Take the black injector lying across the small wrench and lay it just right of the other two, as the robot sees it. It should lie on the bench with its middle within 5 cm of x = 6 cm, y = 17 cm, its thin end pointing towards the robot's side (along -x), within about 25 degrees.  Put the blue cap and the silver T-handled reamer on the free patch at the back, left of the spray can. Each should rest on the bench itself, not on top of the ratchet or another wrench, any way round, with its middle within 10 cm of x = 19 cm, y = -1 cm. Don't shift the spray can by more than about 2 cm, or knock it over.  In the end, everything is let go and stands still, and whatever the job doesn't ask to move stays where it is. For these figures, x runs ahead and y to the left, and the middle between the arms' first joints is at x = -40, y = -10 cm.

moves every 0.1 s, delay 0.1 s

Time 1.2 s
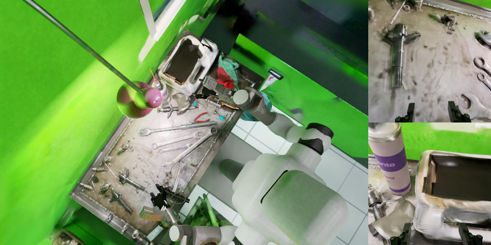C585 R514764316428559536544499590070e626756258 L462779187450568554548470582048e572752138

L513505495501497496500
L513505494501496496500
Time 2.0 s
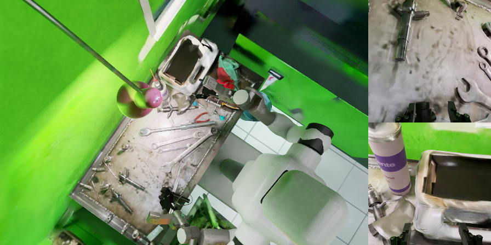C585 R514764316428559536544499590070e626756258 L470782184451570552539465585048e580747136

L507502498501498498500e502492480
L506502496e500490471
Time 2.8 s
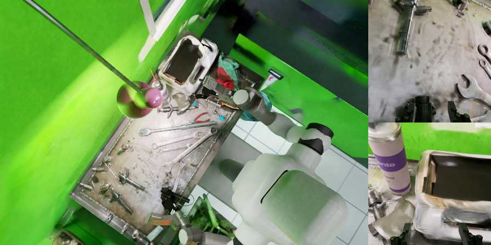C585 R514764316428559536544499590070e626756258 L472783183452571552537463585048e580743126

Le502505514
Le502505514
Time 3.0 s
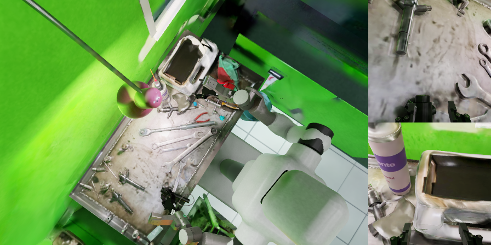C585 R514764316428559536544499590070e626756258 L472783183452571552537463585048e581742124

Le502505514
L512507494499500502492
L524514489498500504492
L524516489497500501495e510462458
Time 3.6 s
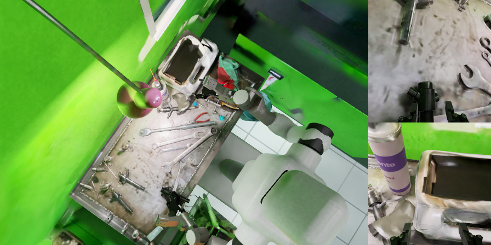C585 R514764316428559536544499590070e626756258 L478787180448569551539465585040e585731113

L510518495498500501500
L509518496499500502500
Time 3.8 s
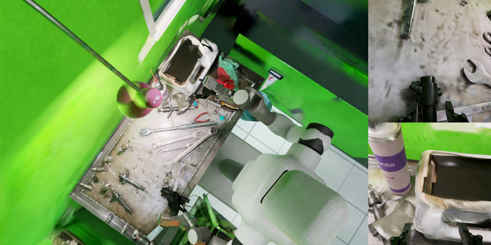C585 R514764316428559536544499590070e626756258 L479790179447569550539467586040e586728111

L507513497499500500460
L504507499500500499460e498497495
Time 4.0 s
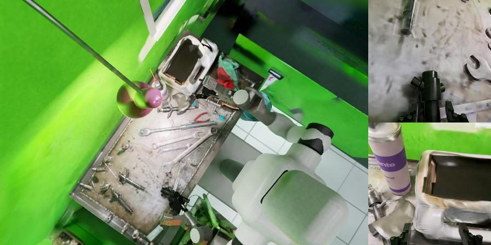C585 R514764316428559536544499590070e626756258 L481793178447569550539468586027e586727111

L501502500500500500473e497498496
L501502499499500500478
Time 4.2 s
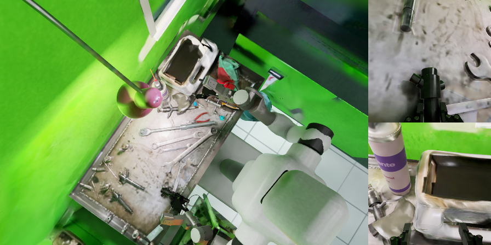C585 R514764316428559536544499590070e626756258 L481793179447568550539467586023e586727110

L501502499499500499478
L501502499500500499478
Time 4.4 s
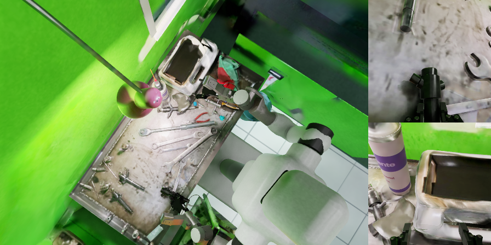C585 R514764316428559536544499590070e626756258 L481793179447568550539468586023e586727110

L494489504
L487477508
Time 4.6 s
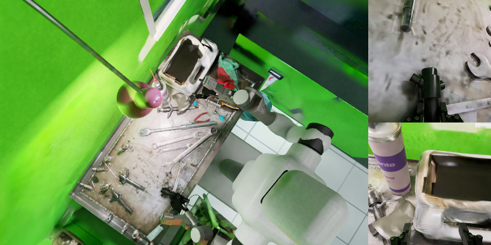C585 R514764316428559536544499590070e626756258 L481793179448570550539467586023e585728110

L486478508
L491487504
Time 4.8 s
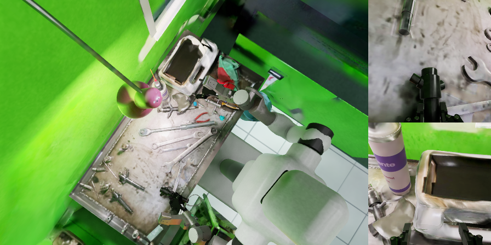C585 R514764316428559536544499590070e626756258 L478788181448569550539467586023e583729109

L498497501
L499498501e502502503
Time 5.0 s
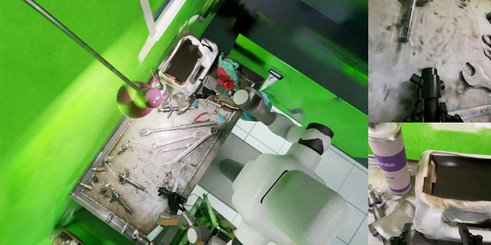C585 R514764316428559536544499590070e626756258 L478788180447569550539467586023e582729108

L499498501e504504507
L498496501
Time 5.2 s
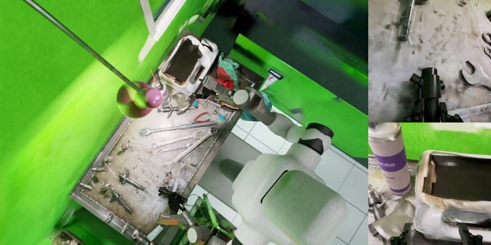C585 R514764316428559536544499590070e626756258 L478788181448569550539467586023e582729108

L498496501
L499498501e502502504
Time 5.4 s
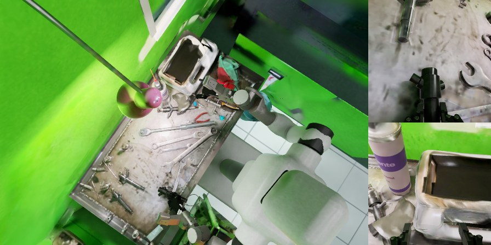C585 R514764316428559536544499590070e626756258 L478788180447569550539467586023e582729108

L500498501e505504509
L498496501
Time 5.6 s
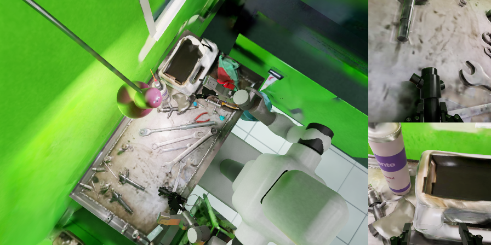C585 R514764316428559536544499590070e626756258 L478788181448569550539467586023e582729108

L497496500
L498498500e503503505
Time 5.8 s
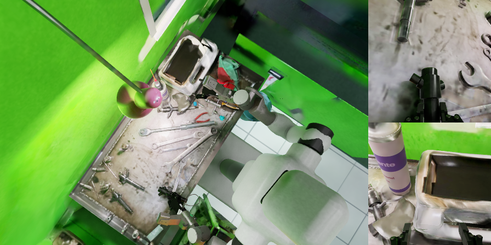C585 R514764316428559536544499590070e626756258 L478788180447569550539467586023e582729108

L500498502e506505510
L498496502
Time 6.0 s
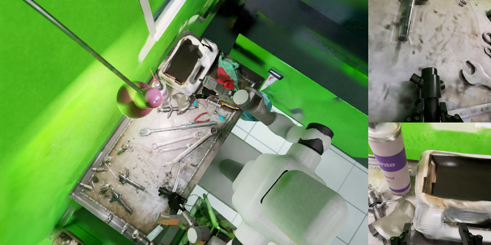C585 R514764316428559536544499590070e626756258 L478788181448569550539467586023e582729108

L497496500
L499498500e503503505
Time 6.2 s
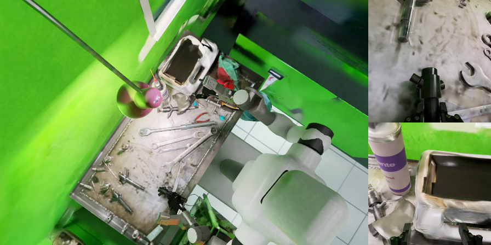C585 R514764316428559536544499590070e626756258 L478788180448569550539467586023e582729108

L500498501e506504509
L498497501
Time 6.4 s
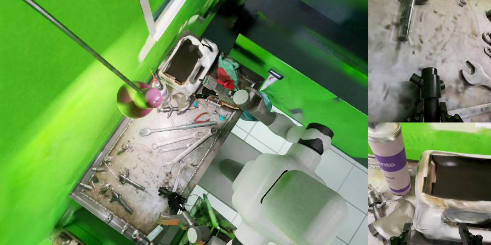C585 R514764316428559536544499590070e626756258 L478788181448569550539467586023e582729108

L497496501
L498497501
